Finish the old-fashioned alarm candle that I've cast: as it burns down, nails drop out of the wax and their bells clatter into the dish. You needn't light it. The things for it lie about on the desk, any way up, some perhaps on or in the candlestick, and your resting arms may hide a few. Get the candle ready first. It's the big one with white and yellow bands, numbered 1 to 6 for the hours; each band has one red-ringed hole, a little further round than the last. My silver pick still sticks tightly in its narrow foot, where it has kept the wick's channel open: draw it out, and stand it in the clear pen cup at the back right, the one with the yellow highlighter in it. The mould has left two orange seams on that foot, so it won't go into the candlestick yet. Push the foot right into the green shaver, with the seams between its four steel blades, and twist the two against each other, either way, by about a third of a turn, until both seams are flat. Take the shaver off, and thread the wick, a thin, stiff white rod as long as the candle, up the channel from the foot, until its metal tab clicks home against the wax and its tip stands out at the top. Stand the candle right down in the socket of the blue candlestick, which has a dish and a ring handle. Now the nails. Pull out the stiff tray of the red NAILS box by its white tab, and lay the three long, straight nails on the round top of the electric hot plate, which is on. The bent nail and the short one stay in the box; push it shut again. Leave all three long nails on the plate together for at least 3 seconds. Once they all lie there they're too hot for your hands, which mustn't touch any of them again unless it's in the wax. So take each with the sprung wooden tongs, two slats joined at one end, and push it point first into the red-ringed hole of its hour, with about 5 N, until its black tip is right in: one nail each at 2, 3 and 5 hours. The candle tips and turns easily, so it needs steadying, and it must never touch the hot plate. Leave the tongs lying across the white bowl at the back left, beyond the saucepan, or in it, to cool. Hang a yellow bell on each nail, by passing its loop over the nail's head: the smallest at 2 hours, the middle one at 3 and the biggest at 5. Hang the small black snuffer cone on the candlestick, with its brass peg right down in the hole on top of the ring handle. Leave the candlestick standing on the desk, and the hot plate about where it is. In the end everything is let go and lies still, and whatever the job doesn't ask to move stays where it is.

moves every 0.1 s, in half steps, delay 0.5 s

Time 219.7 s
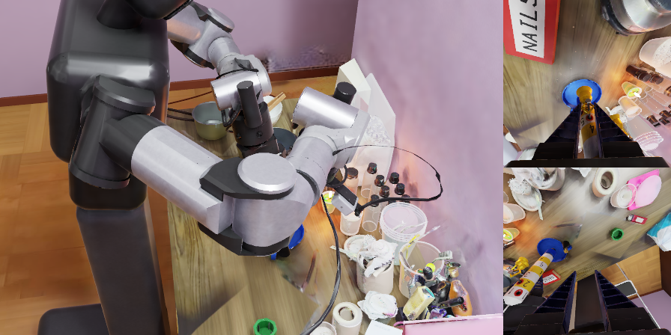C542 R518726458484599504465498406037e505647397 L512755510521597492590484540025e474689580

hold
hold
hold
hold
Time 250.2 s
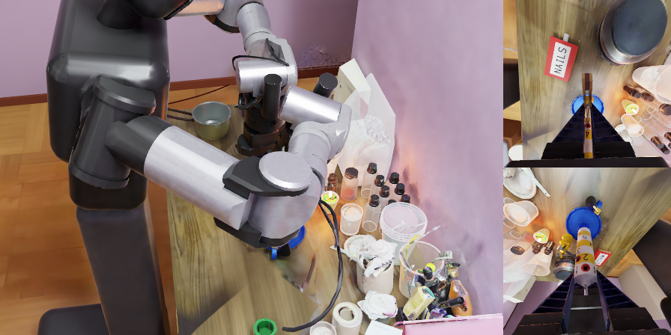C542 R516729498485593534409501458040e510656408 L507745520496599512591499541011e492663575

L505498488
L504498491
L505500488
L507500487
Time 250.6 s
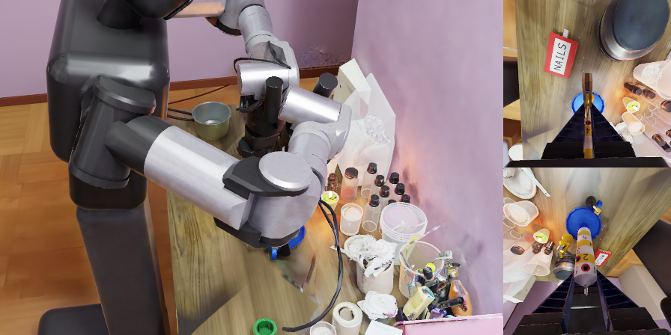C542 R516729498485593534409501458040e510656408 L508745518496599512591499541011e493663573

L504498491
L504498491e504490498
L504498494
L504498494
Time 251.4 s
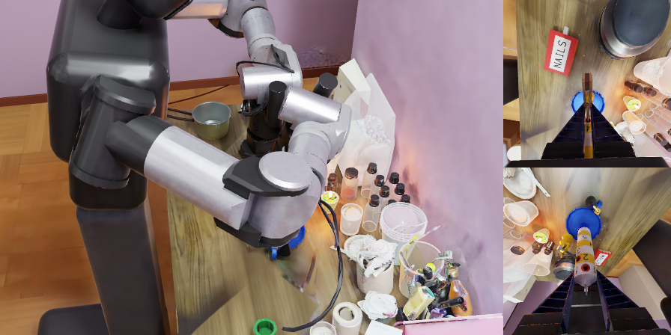C542 R516729498485593534409501458040e510656408 L509745516495599513591499541011e494663570

L504498494496500497514
L504498494496500497506
hold
L501500502500498500495
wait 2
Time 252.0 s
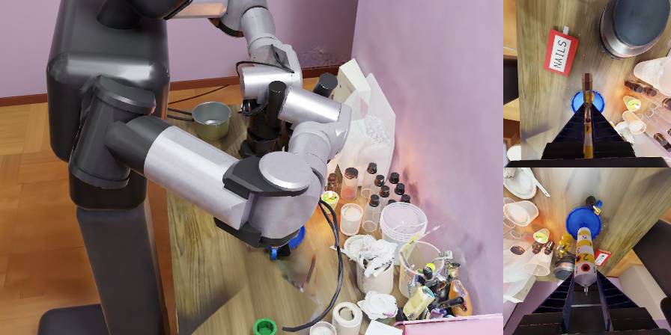C542 R516729498485593534409501458040e510656408 L509745515496599512591499541014e494663570

hold
hold
hold
hold
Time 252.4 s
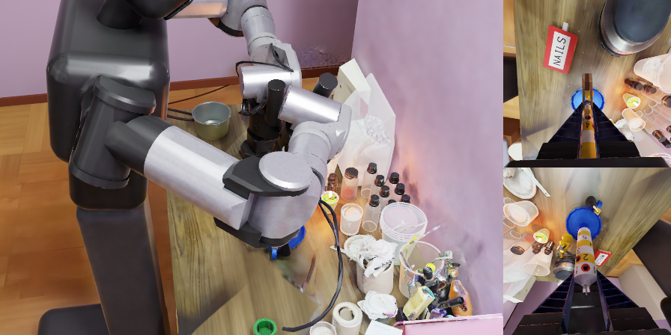C542 R516729498485593534409501458040e510656408 L510745515496599512591499541019e494662572

hold
L496478518501504502500
L492454538499506503500
L502456553496516502500
L508470561495524503500
L511478562495522503500
L510482564495522503500
L509486567495522503500
L509490567496522502500
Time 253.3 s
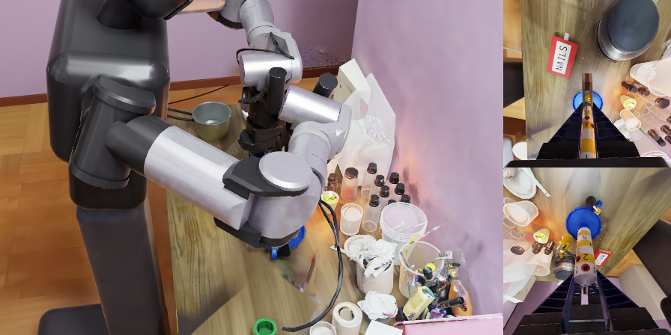C542 R516729498485593534409501458040e510656408 L509739522495599511594501535018e492658578

L506494566496522500500
L506500569494522501500
L506502569495524503500
L506504569496522502500
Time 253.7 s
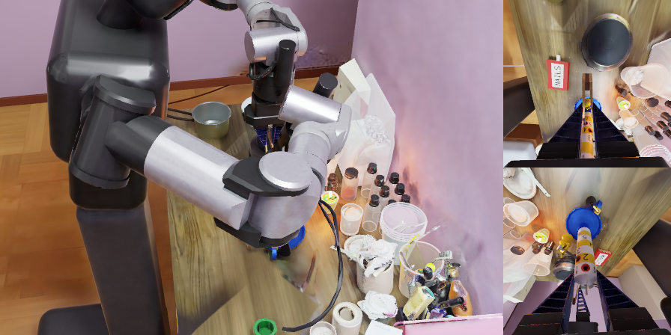C542 R516729498485593534409501458040e510656408 L511735536495600508598504518018e485653589

L506508569497522499500
L503510568497522499500e462504526
L500514567497522499500e462506523
L501518569497524499500
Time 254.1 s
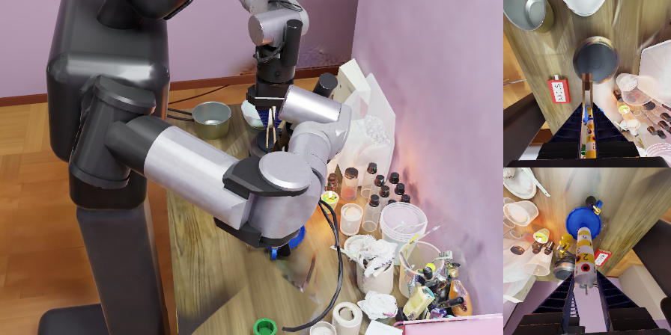C542 R516729498485593534409501458040e510656408 L513734550495600505600505500018e476650598

L502516562498522501500
L499516561500522500500
L499520565499526498500
L497518555499520498500
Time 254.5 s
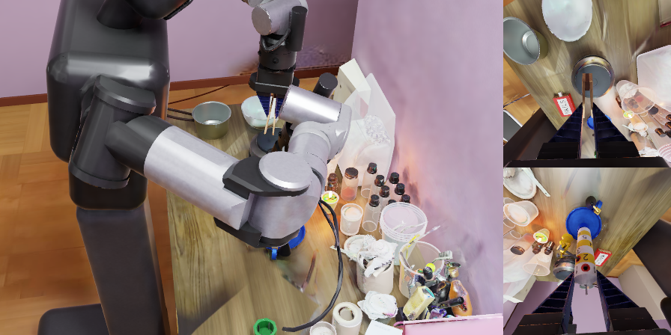C542 R516729498485593534409501458040e510656408 L513736564496600503598504482018e469649604

L496520554499522498500
L495524561499532498500
L494518546500518500500
L493516544502518499500
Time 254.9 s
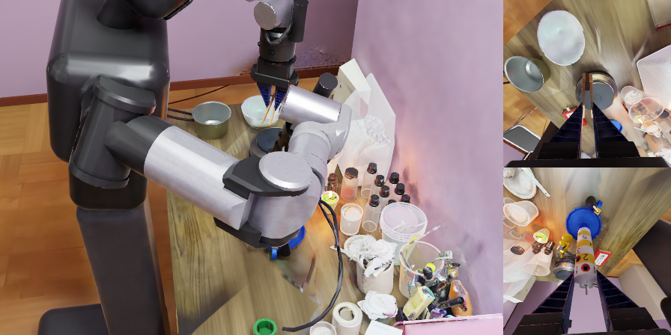C542 R516729498485593534409501458040e510656408 L514740577498600502593503462018e463649607

L495522552501532497500
L491524563503534496500
L491524558503534496500
L489522553503534496500
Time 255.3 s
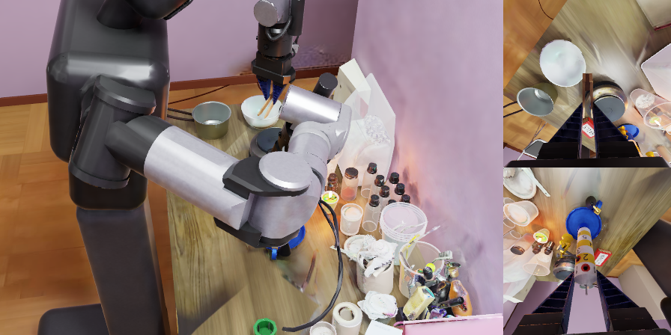C542 R516729498485593534409501458040e510656408 L513743588499600502585502448018e458648609

L489520550503534496500
L489536541504528498500
L491548531504522498500e494530501
L492540515502514499500e496528500
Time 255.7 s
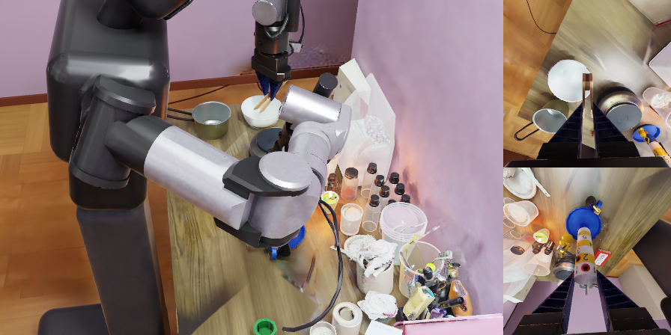C542 R516729498485593534409501458040e510656408 L512747599503600503569500427018e455648611

L498532505
L502532499
L497532499
L496526502
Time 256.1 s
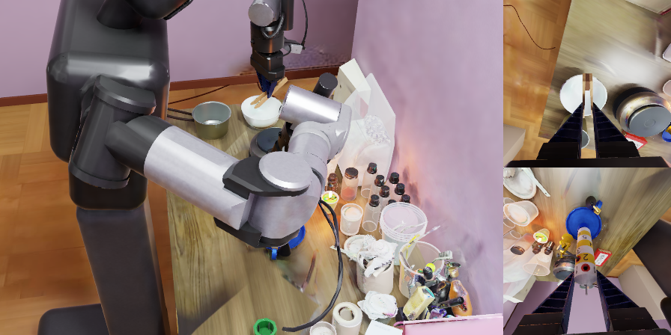C542 R516729498485593534409501458040e510656408 L511754607506600504551500414018e453650611

L498520501
L497516499
L497512499
L497512499
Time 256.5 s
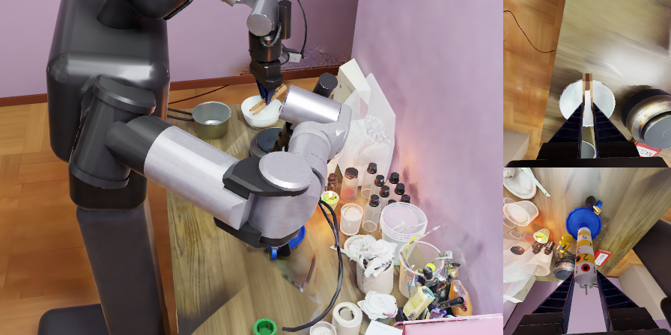C542 R516729498485593534409501458040e510656408 L511760608507600504550500413018e453654611

L500514500
L499516498
L497514499
L497508499501502502517
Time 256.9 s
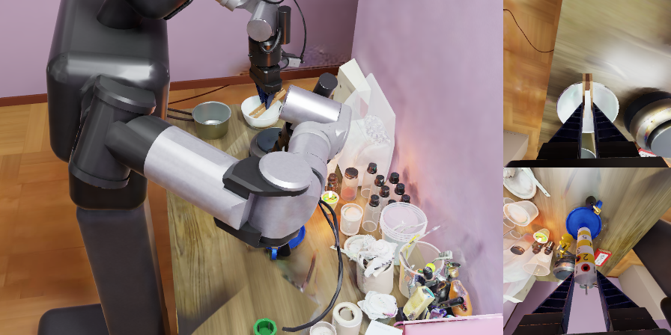C542 R516729498485593534409501458040e510656408 L510763608507600504550500413018e454656610

L498504501501502502517
L500502500500502500509
hold
hold
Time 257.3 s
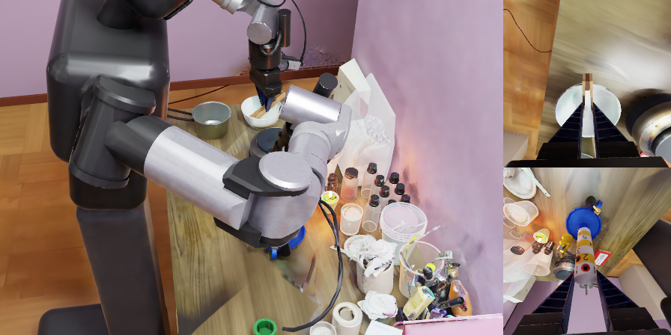C542 R516729498485593534409501458040e510656408 L511766608507600504550500413018e454658610

hold
hold
hold
hold
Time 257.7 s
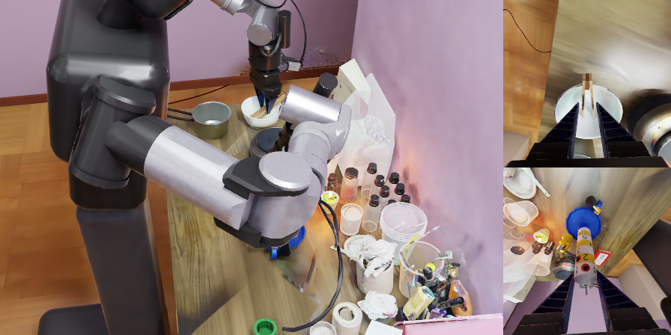C542 R516729498485593534409501458040e510656408 L511766608507600504549500413035e454657610

hold
L499462498
L499422498
L504428473496490497500
L503458443494482496500
L496476444495486498500
L499484445495484498500
L496492435493478499500
L497494428492480497500
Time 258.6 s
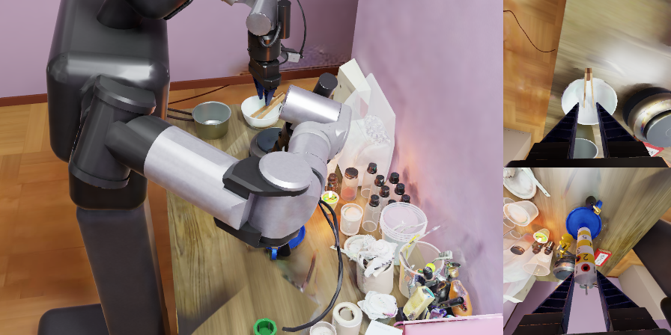C542 R516729498485593534409501458040e510656408 L510756606507600503552499415035e452652611

L499496453495490498500
L500496451495488498500
L500494437494478496500
L499494422491480496500
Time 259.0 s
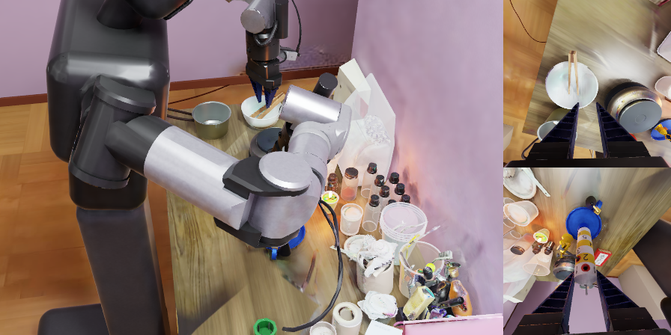C542 R516729498485593534409501458040e510656408 L509753594507600500565495424035e451650612

L501496453494490496500e497516499
L501496453493488499500e499520498
L499496440491478500500
L500494428490478498500
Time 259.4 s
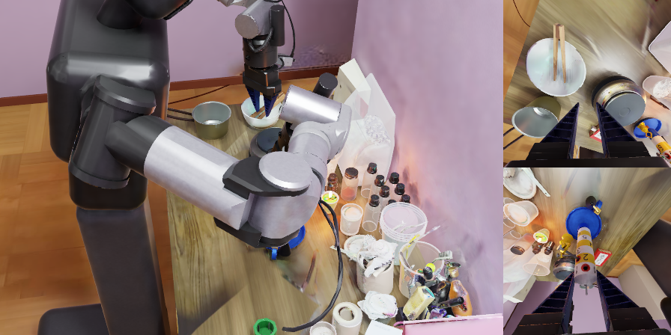C542 R516729498485593534409501458040e510656408 L508752582509600497574491433035e452651612

L500496428490478498500
L503498427487478497500
L503498434490480498500
L504500433490478498500
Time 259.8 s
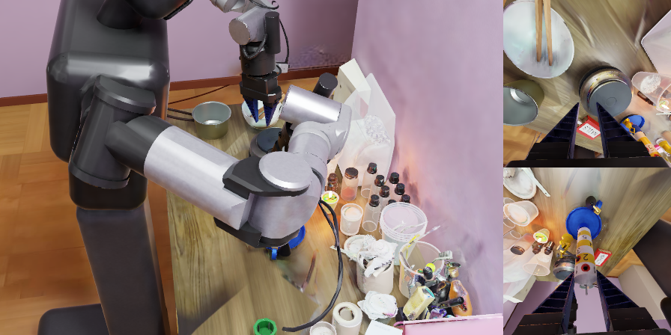C542 R516729498485593534409501458040e510656408 L508751570511599492582487444035e453654611

L506500428488476499500
L505500439488480499500
L506504441488478499500
L509508433487474502500e512554479
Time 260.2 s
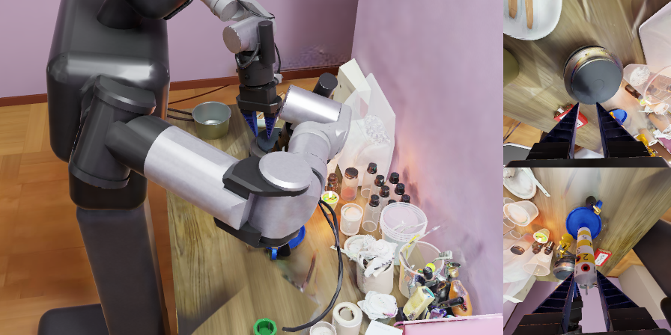C542 R516729498485593534409501458040e510656408 L508751556514598487590482461035e455658609

L506508441489480501500e509550478
L511510445489478501500
L511512438487474502500
L508510449489480501500
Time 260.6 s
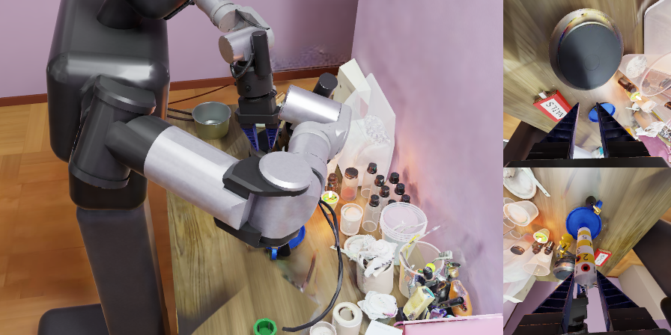C542 R516729498485593534409501458040e510656408 L510752543517597482596479479035e458665606

L508514453492480502500
L512518452492478502500
L506518454492484502500
L505514470495488503500
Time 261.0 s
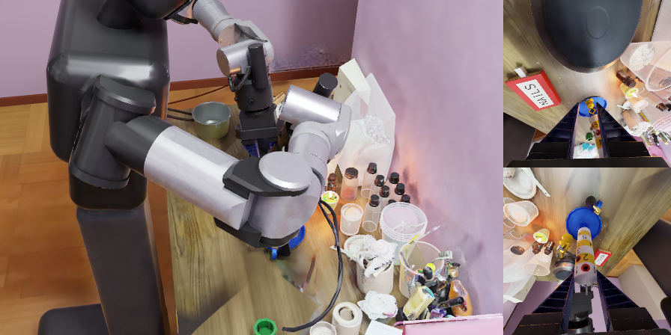C542 R516729498485593534409501458040e510656408 L512754530520595477598479498035e461674602

L504516478496492502500e496530479
L504518485e495526482
L503516487
L504512489
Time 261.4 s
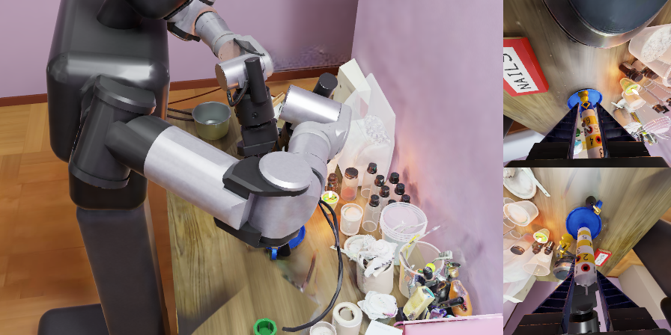C542 R516729498485593534409501458040e510656408 L514757520523594474597480513035e462682596

L502510490
L503510492
L504508494
L504508491
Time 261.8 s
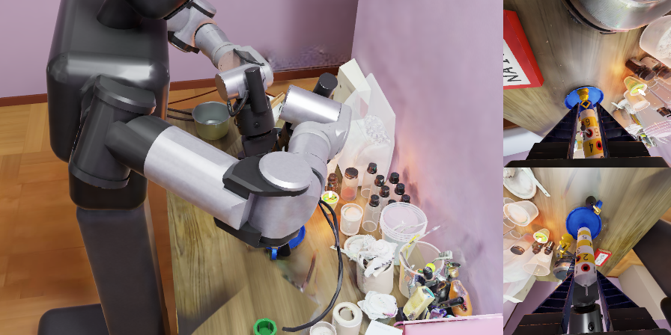C542 R516729498485593534409501458040e510656408 L514760516523594473597481516035e462687592

L504508491500498500500
L503504496
hold
hold
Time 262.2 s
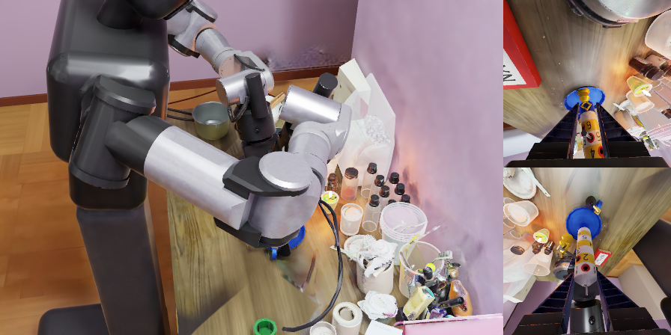C542 R516729498485593534409501458040e510656408 L514762514522594473597481516035e463689591

hold
L504506491
L506514481499498498500
L504516478
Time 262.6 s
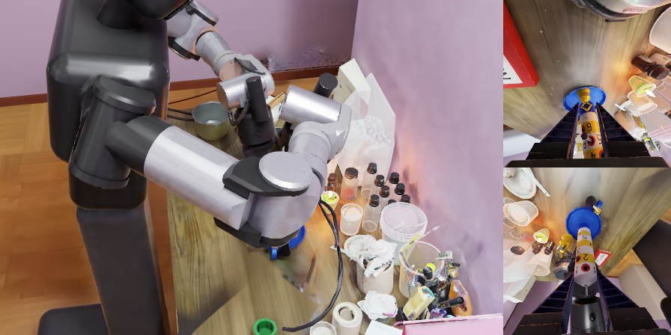C542 R516729498485593534409501458040e510656408 L514763513523594473597481517035e464690589

L502514481
L504510485
L503506492
L504504494
L502506490501498497500
L503506487
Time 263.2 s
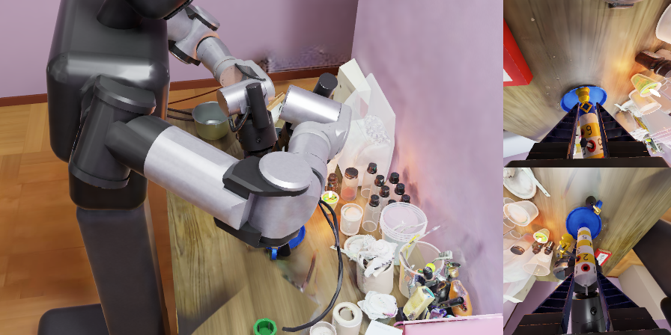C542 R516729498485593534409501458040e510656408 L516766509523593473597481517035e464692586

L497508490
L501508493
L502504495500500500476
L501502497500500500476
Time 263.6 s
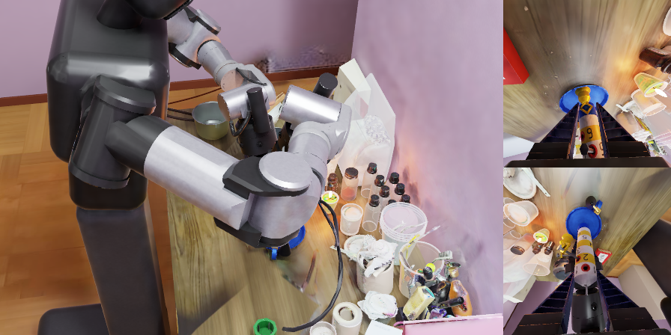C542 R516729498485593534409501458040e510656408 L517767507525593474596479518035e465693585

L502500499500500500486
L500502500500500500486
L500502500500500500486
hold
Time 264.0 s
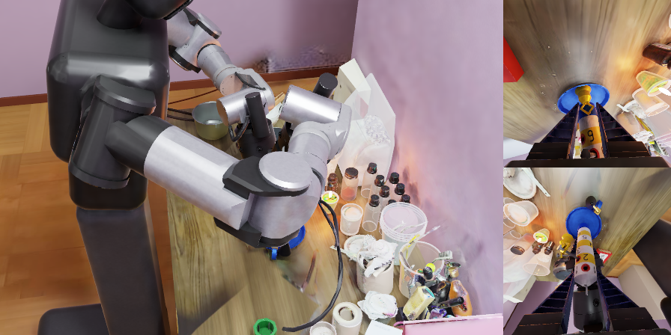C542 R516729498485593534409501458040e510656408 L516768506525593474596480518027e465694583

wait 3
L497492504
L496482509
L493472521
L492468529
L488468538500496500490
L484472539499492503490
L486480530499494503490
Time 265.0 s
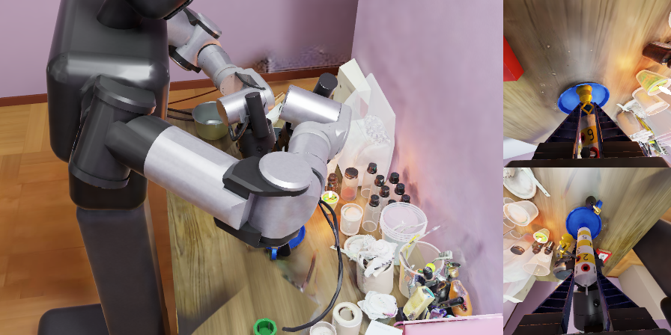C542 R516729498485593534409501458040e510656408 L516766506525593474596480518026e465693584

L486476516498482501490e478506509
L482468509497470504490e475516499
L488466490497476504490
L502466477498484501490
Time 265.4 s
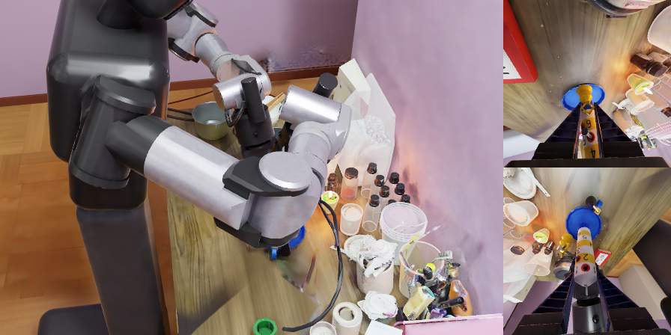C542 R516729498485593534409501458040e510656408 L514760514525593474596480521026e462690590

L504478482497494499490
L504490494
hold
hold
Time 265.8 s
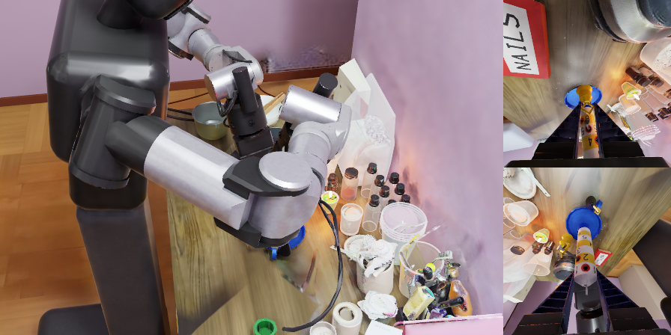C542 R516729498485593534409501458040e510656408 L511755516526594478592483536026e459691591

hold
hold
hold
L499502494
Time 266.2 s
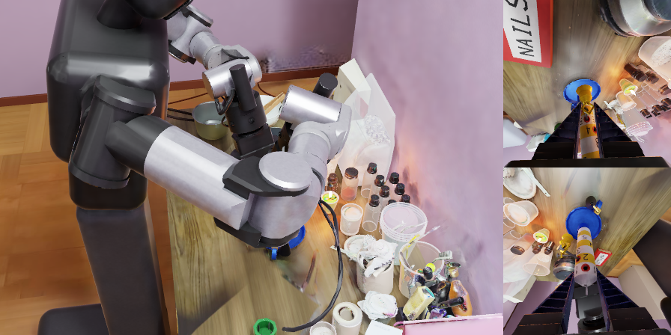C542 R516729498485593534409501458040e510656408 L511753514527594478590483539026e460692589

L499502489
L500502487
L502502495
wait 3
L502502499
L502502499
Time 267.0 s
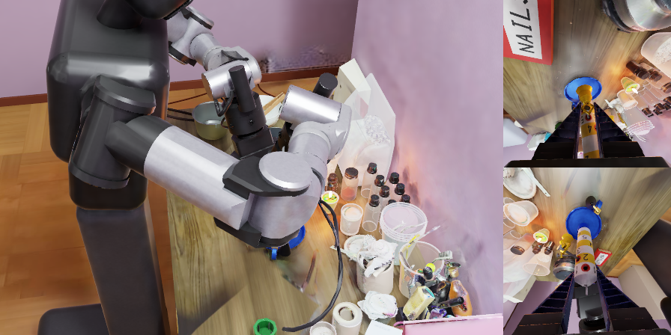C542 R516729498485593534409501458040e510656408 L511753512527594477591483539026e461692588

L503502496
L504502494
L504500491
L504500489
L505500488
L505502488
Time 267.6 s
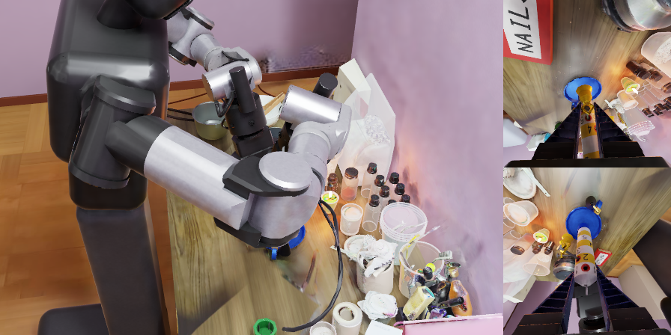C542 R516729498485593534409501458040e510656408 L511753512527594478591483539026e461693588

L504502494
hold
hold
hold
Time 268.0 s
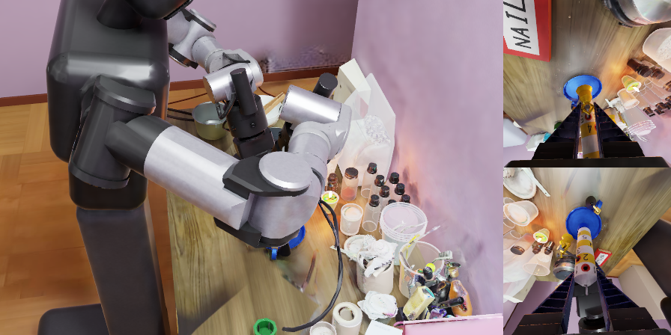C542 R516729498485593534409501458040e510656408 L512753510527594478591483539026e462693586

hold
L503504496
L504508494
L503504496
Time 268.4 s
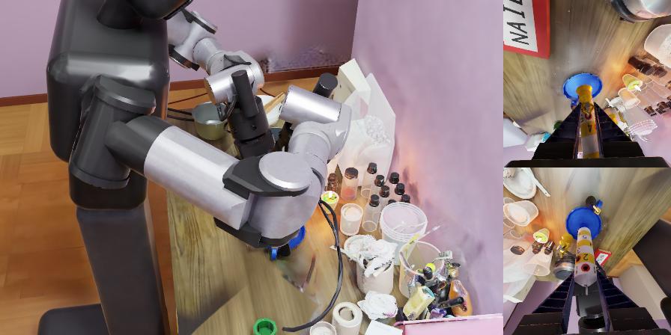C542 R516729498485593534409501458040e510656408 L513753509527594478591483539026e463694585

L501500497500500500514
L502500499500500500514
L500500500500500500510
hold
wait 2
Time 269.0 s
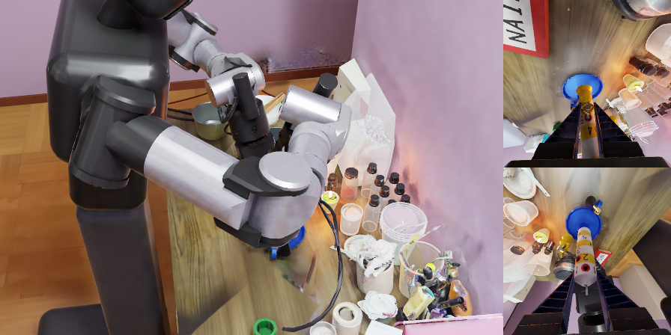C542 R516729498485593534409501458040e510656408 L513754508527594478590483539028e463694584

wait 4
R500502500500500500529
R500502500500500500529
R500500500500500500520
hold
hold
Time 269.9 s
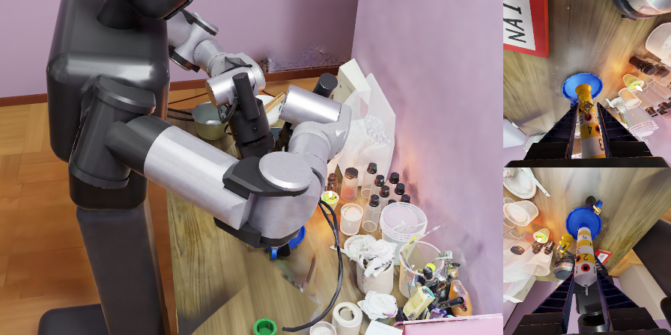C542 R516729498485593534409501458040e510656408 L513754508527594478590483539038e463694584

hold
hold
R509478487 L491490513
R517458471 L485480528
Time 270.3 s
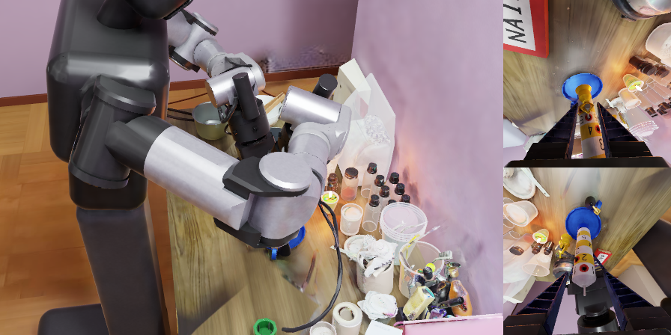C542 R516730498485593534409501458068e510656408 L513754508527594478590483539038e463694585

R521450458 L480474539
R515454450 L478470545
R513464442 L476468550
R510476444 L479470547
R506486450 L483474538e466482530
R502492472 L490484521e478496513
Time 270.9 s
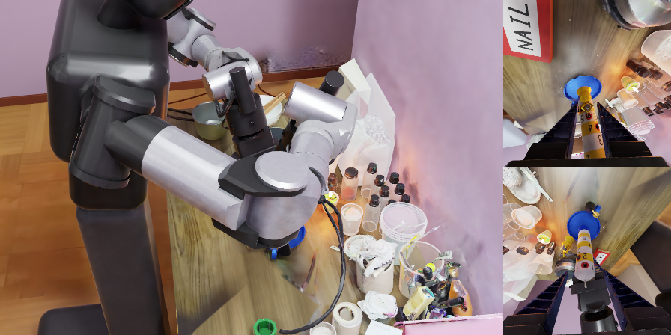C542 R519724493485593534409501458068e508653404 L510751513527594478590483539038e460691589

R500492478 L491488518
R499490476 L490488521
R503492474 L492488520
R501494479e488504486 L494490514
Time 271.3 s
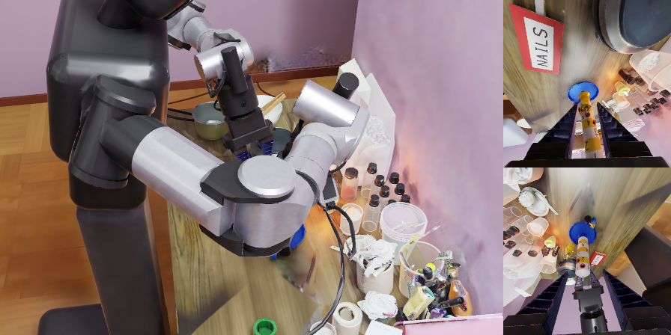C542 R521718481485593534409501458068e504648396 L506745523527594478591483539038e455686597

R500496482e489506488 L495490512
R500496487 L496492511
R498496487 L497494508
R499496489 L496494506
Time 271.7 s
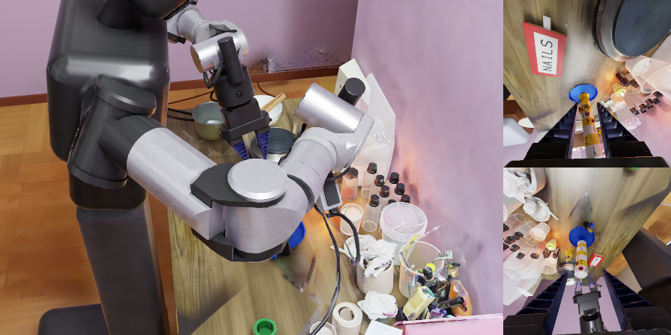C542 R522716477485593534409501458068e502647393 L504743527527594478590483539038e451683601

R499496489 L496494506
R501496488 L497494508
R500498491 L498496505
hold
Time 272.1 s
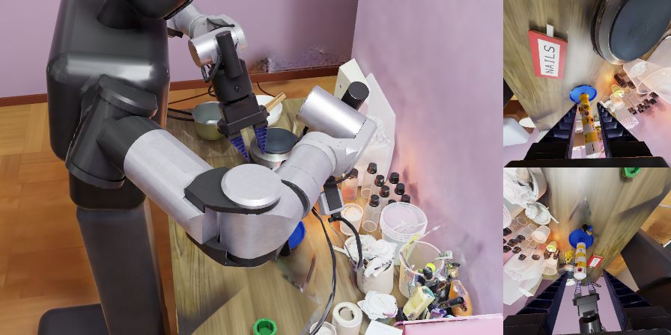C542 R522716474485593534409501458068e500647391 L503741529527594478590483539038e449681603

hold
hold
hold
hold
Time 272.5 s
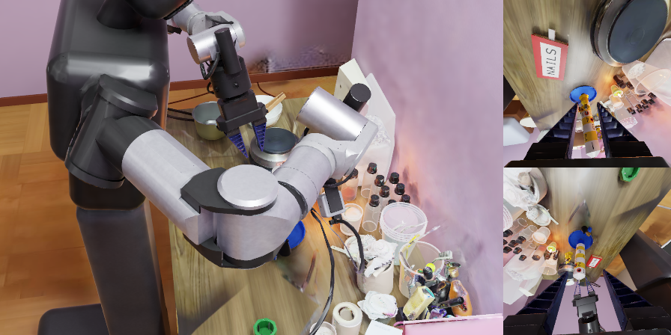C542 R523715472485593534409501458068e499646390 L502741531527594478590483539038e448679604

hold
hold
hold
hold
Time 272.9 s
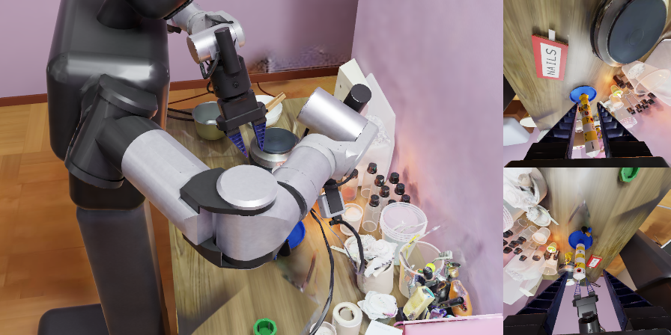C542 R522715472485593534409501458068e499646390 L502740531527594478590483539038e448679604

hold
hold
hold
hold
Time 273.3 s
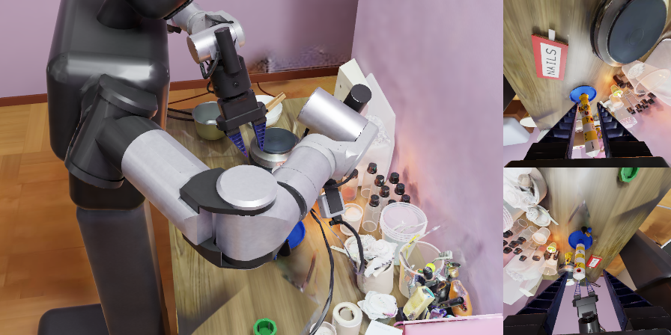C542 R522715472485593534409501458068e499646390 L502740531527594478590483539038e448679604

hold
hold
hold
hold
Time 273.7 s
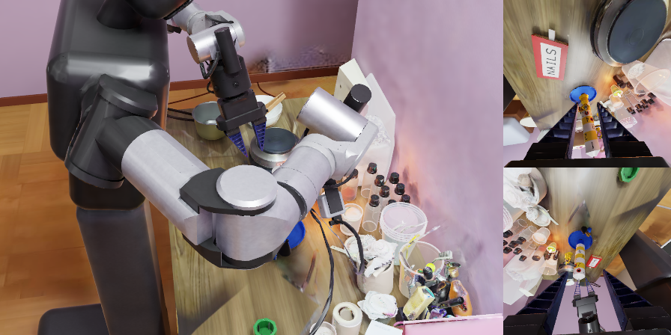C542 R522715472485593534409501458068e499646390 L502740531527594478590483539038e448679604

done
